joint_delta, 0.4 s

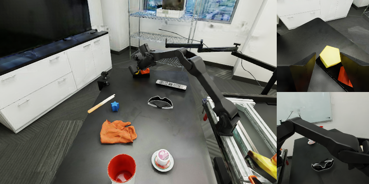R joints -46 144 120 -18 -2 -2, 466 -469 63, 55 -50 -67, -68 -74 0, 52. Camera 366 475 581, 7 -79 -61, -100 -9 0

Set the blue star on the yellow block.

R500456461496499503499
